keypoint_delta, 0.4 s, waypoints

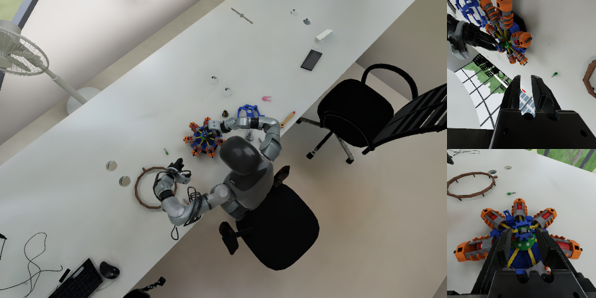R -102 1138 453, -86 49 -10, -11 1 99, 38. L -224 1084 283, 18 65 74, -62 66 -43, 17. Camera 1235, -1 95 30, 100 1 0

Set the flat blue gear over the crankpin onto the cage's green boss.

R501507500495500539503499463 L500500500497502498503497502
